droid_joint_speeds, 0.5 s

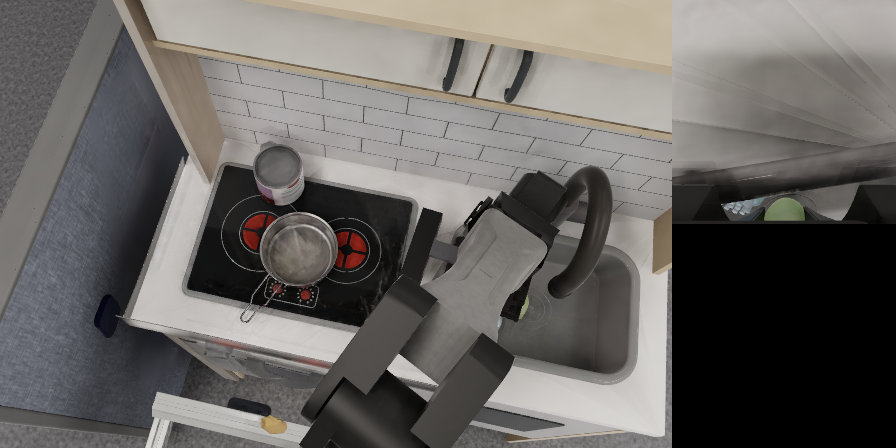R joints -27 136 96 -46 5 -108, 397 -260 29, 5 -11 -99, 99 -14 6, 31. Camera 156 -70 816, 35 8 -93, 21 -98 0

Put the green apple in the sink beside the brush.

[-0.01, 0.01, 0.00, 0.00, 0.01, 0.00, 0.66]
